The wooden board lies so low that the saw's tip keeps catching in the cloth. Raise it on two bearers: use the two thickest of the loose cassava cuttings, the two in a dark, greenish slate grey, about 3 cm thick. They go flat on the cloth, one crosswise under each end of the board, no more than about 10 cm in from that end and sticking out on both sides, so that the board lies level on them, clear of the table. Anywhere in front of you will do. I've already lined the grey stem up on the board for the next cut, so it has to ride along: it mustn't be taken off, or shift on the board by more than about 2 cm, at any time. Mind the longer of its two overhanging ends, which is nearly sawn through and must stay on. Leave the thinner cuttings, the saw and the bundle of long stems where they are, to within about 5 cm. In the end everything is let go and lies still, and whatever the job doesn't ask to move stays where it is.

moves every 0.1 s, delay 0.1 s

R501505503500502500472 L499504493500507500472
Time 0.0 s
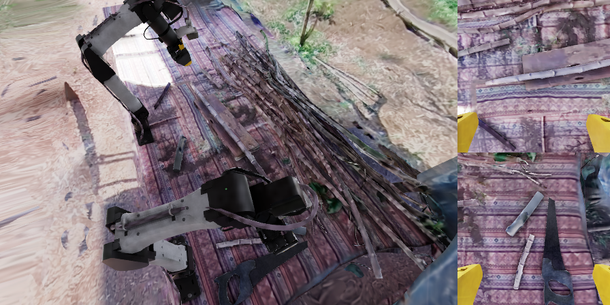C557 R531654295544588518539499408094 L460655466545588516535499406094

R501510505500505500472 L498509486500514500472
R502516509500508500487 L496515473500525500487
R501517511500511500500 L496516463501534498500
R501520513501515499500 L496516456501541496500
R501523514501518499500 L497518452501546495500
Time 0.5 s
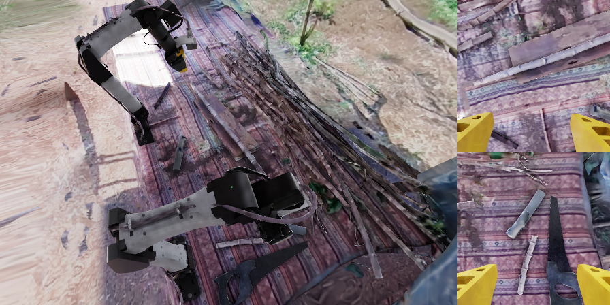C557 R532661299544589515534499406067 L458662459543590504515498401066

R501528515500521499500 L498519450501549495500
R503530515500523499500 L498520450500550495500
R504531514500525499500 L497520450500550494500
R505533514500526499500 L496520450500549494500
R506536514500526500500 L495519450500549494500
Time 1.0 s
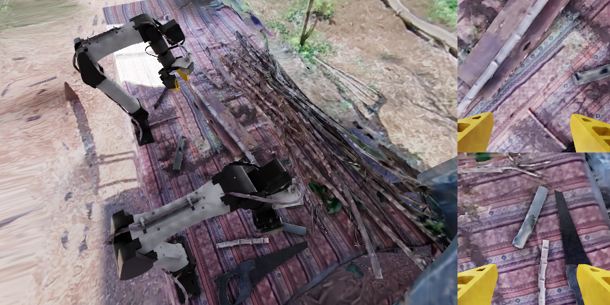C557 R533675308546589504511499401067 L455674439535590476452496413066

R507537514500525500500 L495519451499548494500
R509537512500523499500 L494520452499547494500
R510537511500522498500 L494522453498547494500
R510535507500518498500 L494525453497547496500
R510533504500515498500 L494528452497546497500
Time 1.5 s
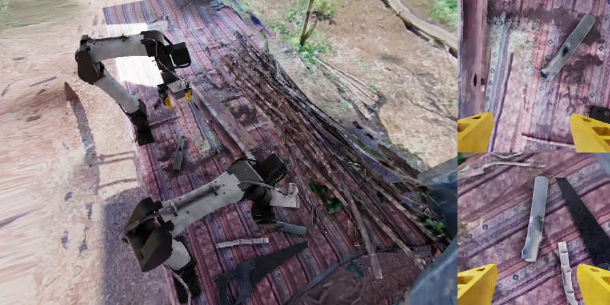C557 R537691314544589493485499401067 L452684420516590459410497457066

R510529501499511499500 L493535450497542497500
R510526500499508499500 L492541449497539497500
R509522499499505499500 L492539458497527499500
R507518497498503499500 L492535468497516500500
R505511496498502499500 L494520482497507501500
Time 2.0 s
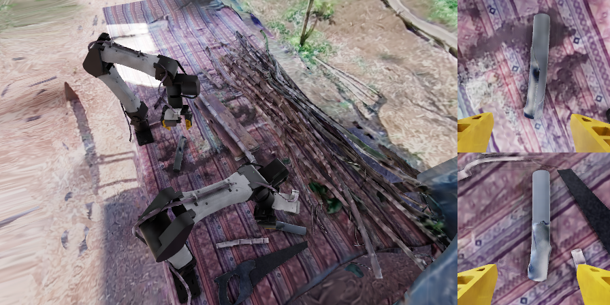C557 R541702316544589490477500403067 L450701403499590456400500502066

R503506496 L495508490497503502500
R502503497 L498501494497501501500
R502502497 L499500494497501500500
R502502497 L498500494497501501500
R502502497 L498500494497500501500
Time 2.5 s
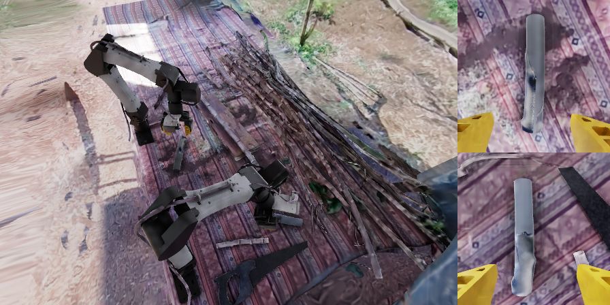C557 R541703316544589489476500403067 L449703402497590456400499505066

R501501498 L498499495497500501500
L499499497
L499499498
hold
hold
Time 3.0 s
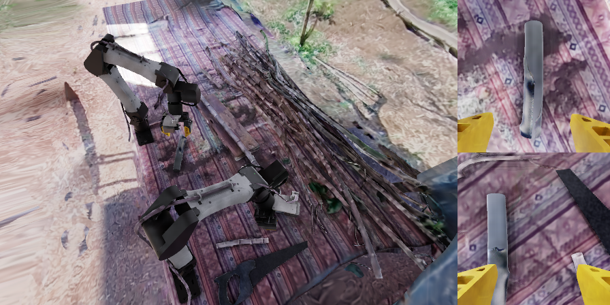C557 R541703315545589488476499403067 L449703400496589454400498505066

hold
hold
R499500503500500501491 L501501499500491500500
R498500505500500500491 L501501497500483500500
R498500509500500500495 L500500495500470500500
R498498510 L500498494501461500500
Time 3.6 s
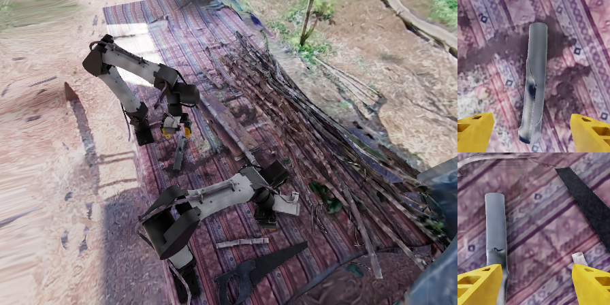C557 R541704315544589487475498403059 L449704399502588452400500496066

R496498515 L500499496502453503500
R496496518501498499500 L501501499502448505500
R496494520 L504503501502444505500
R497492521501498499500 L506503503502442504500
R498492523 L508503505502440503500
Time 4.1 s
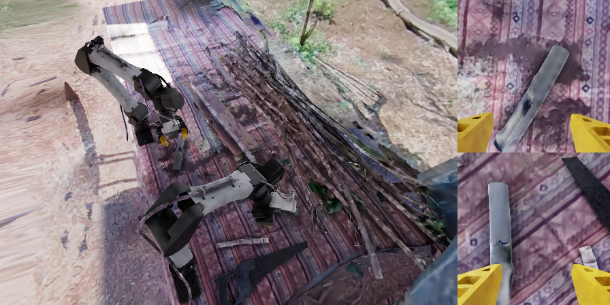C557 R539706318543589486475497403059 L448704393524588458414499449066

R500491525502498498500 L510502507502438501500
R501494525502498497500 L512500508502438499500
R501497524502498497500 L514499508502438497500
R504502521502498498500 L516495506502438495500
R508504519502498497500 L518488503501438492500
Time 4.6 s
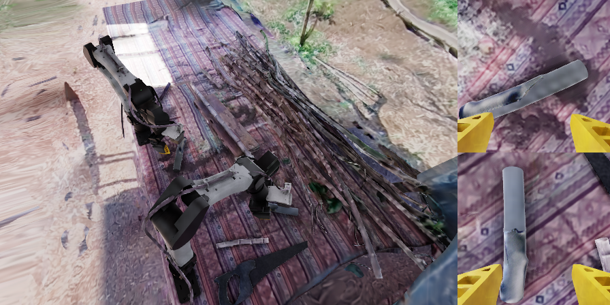C557 R537709325542590486477496403059 L445709391535593488467500405066

R511506515502499497500 L520484499500439489500
R511507512502498497500 L519484498499440488500
R510508508502498498500 L518485496499441487500
R509510504 L517486494498442486500
R506514500 L516487491498444486500
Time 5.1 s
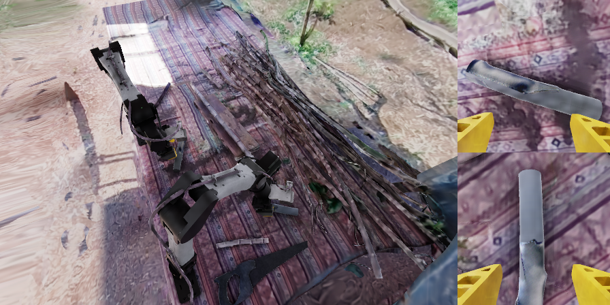C557 R542713329546588489477500403059 L446709389533592521536508407066

R504516498498498502500 L515488490498445487500
R504515498498498502500 L513489489498446487500
R504513499 L515492491497452492500
R502509499 L513493493496467493500
R500505499 L511494497496481494500
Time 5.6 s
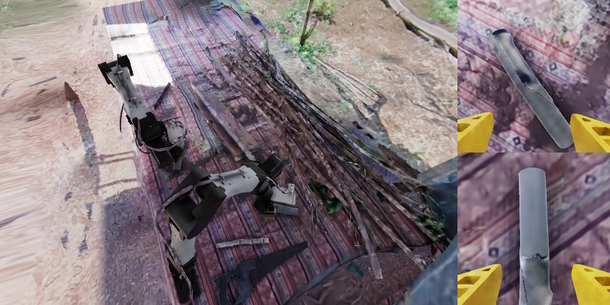C557 R544718328545588488477499403059 L448708386519590539583507445066

L509493500498490495500
L509492501500495496500
L510492502501497496500
L510492502501498496500
L509494502501499497500
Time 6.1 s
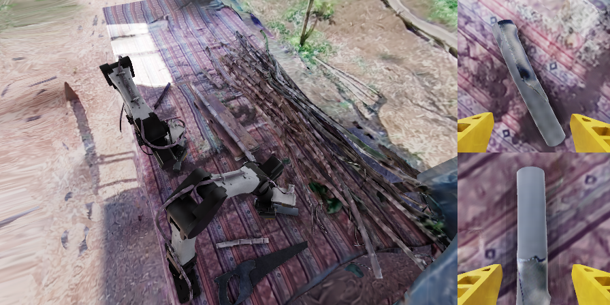C557 R544719328545588488478498403059 L448707385517591538587504451066

L507496502502500497500
L505498502
L503499501
hold
hold
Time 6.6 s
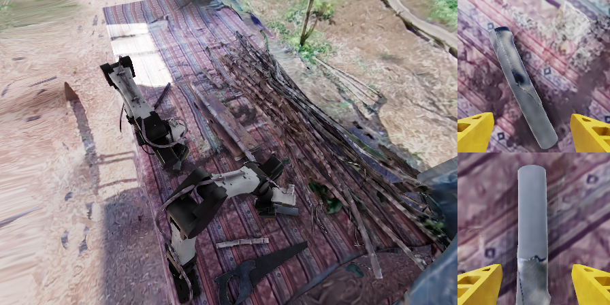C557 R544719328545589488479498402059 L450706385519590539587502451066

hold
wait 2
R501501500 L499503503493498504500
R502503500 L498505506487495507500
R503505499 L495508511478492511500
R503506499 L489509514472491514500
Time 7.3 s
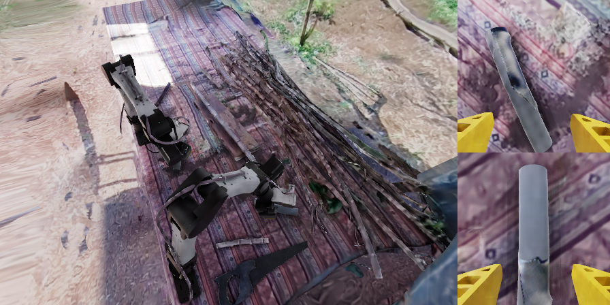C557 R545720328545589489478499402059 L452708388514594532591501458066

R503505499 L486510514467488515500
R503505500 L484512511464487515500
R502504500 L482520505464486513500
R502503500 L482526500464486511500
R502503500 L481531492473492509500
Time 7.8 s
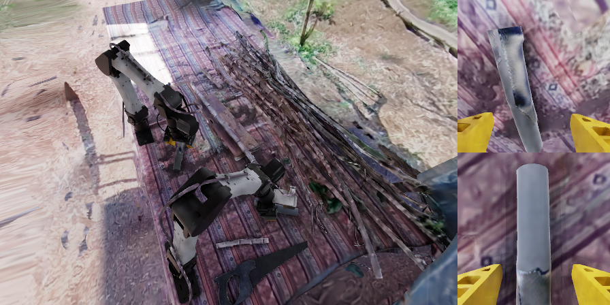C557 R546722328545589489478498402059 L453715396501600493598498483066

R502503500 L482532487482497507500
R501503499501500500500 L484526485489501505500
L486522489494501505500
L486516493496501505500
L488510495497501504500
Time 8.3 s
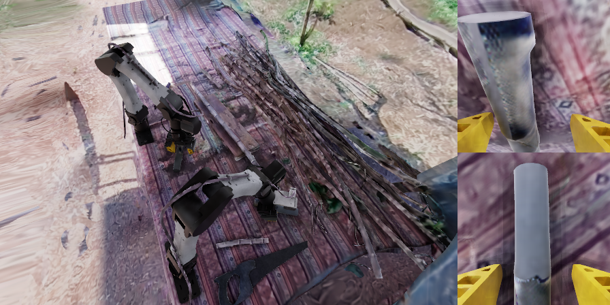C557 R546723328545589489478499403059 L451724393498598481599499486066

L488506495497501503500
L489505495497501503500
L489505495497501503500
L489505496497501502500
L491504496497501502500
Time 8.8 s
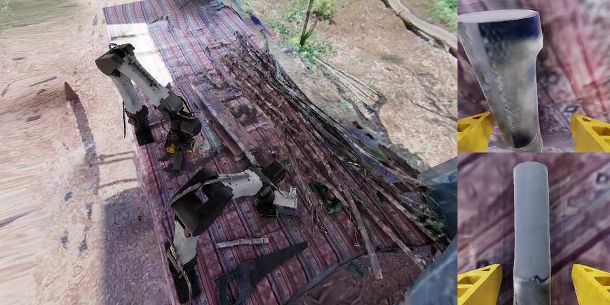C557 R546723328545589489478499402059 L449725393497598480599501487066

L494501497
L498498497
L500498499
L501498499
L501498500
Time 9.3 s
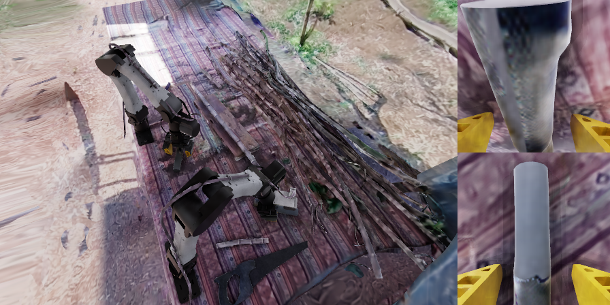C557 R546723328545589489478499402059 L448726392495597478599502486066

hold
hold
hold
hold
hold
R500499501500500500460 L500500501501500500460
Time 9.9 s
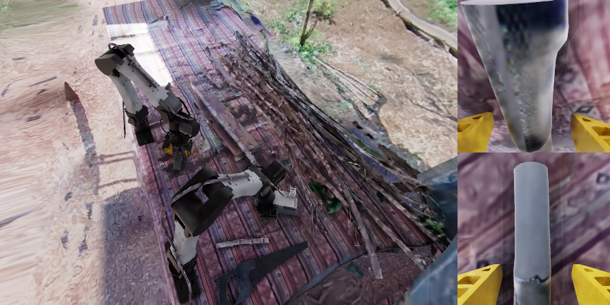C557 R546723328545589489478499402058 L448725392495597477599501486066

R500499501500500500460 L500500501501500500460
R501499501500500500463 L500500501501500500460
R500499500500500500473 L500500501501500500470
R500499500500500500473 L500500501501500500470
R500499500500500500473 L500500500501500500470
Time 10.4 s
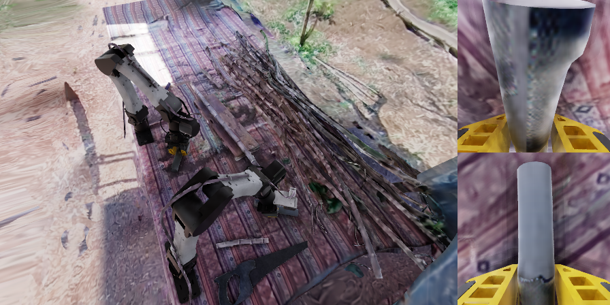C557 R546723328545589489478499402028 L448725392495597477599501486030

R494490496 L500492500
R488480492 L500483500
R478465487 L504470502499502499490
R473453485 L512459501497505496490
R461457499502493497490 L517461510496515494490
R451466516502486497490 L518469522496523494490
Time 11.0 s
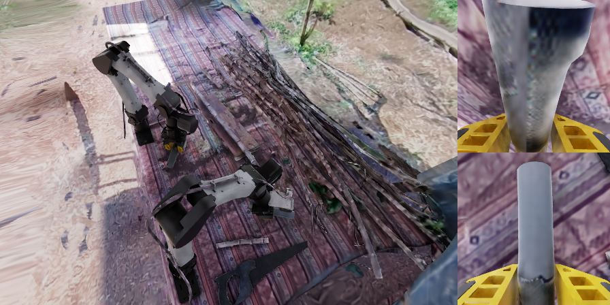C557 R537710322544589490480499402028 L445717395491598480598506482030

R443485535500478499490 L517481531496531495490
R442497542499475500490 L516488533496536494490
R442504546499474500490 L516492534496539494490
R442505545499474500490 L514496536496541496490
R443503546499474499490 L514499538497541496490
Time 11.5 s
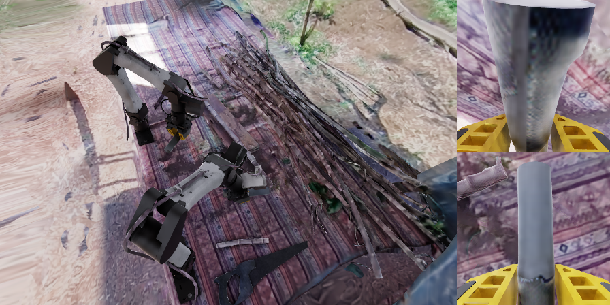C557 R513706341545589507517499401028 L448712409484597481586504448030

R443502547500473499490 L515501539497542496490
R449511547500474499490 L515510535498538496490
R455520547500476499490 L515519532499534497490
R475533534498484500490 L513525523499524497490
R490541520498490500490 L511528516499515498490
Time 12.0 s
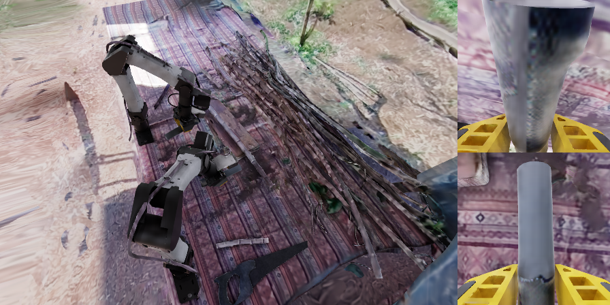C557 R493711360541588524549501413028 L453718422481597486558499419030

R500538507497496500490 L504524510500509501490
R501534499495497500490 L499520507500505503490
R501521498496498500490 L499513506
R500513499497499500490 L500508505
R499509499 L500505505
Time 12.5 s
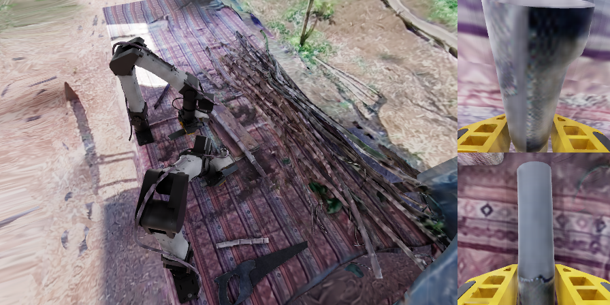C557 R493720362540588525552500415028 L454723423480597487552499414030

R500508499 L500505505
R500507499 L500505505
R500507499 L500505505
R500506499 L500504504
R500504500 L500502502
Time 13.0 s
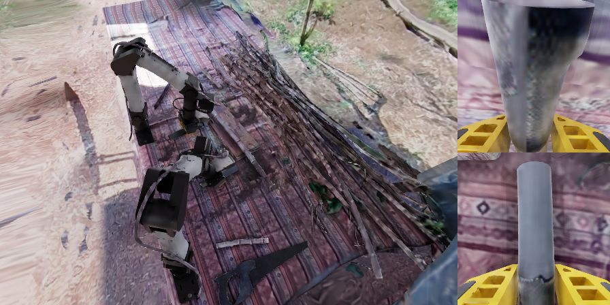C557 R493722362540589524553499415028 L454724424479597487552499414030

hold
hold
hold
hold
R500500499500500500540 L500500500500499500540
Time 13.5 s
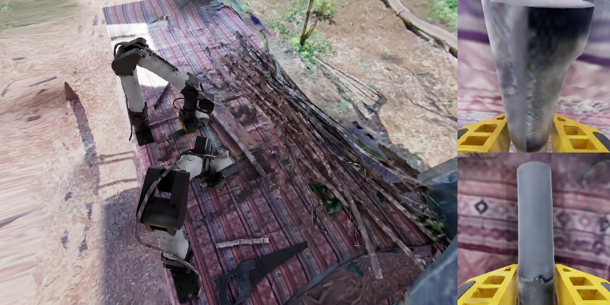C557 R493722362540589523553499415028 L454724424479597487552499414030

R500499499500500500540 L500500500500499500540
R500486499500500500540 L500485500500499500538
R500472499500500500513 L500470500500500500510
R503446504501496500506 L505444505501504496500
R508420517507493499500 L516424511501508490500
